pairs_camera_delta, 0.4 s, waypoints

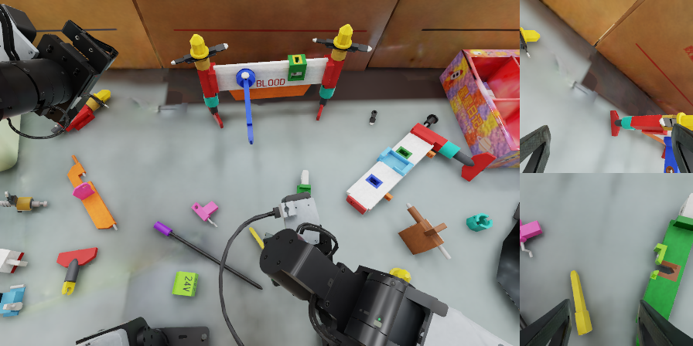R 42 115 477, -27 -20 94, 95 -19 23, 54. L -273 -162 424, 8 -45 89, 72 -59 -37, 97. Camera 553, 0 -43 -90

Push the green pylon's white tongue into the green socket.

R: position x=+30 y=+13 z=+22 rotation rx=+2.5 ry=+11.2 rz=+10.0 grip=-1 | L: position x=+0 y=+0 z=+0 rotation rx=+0.3 ry=-0.2 rz=-0.3 grip=+1
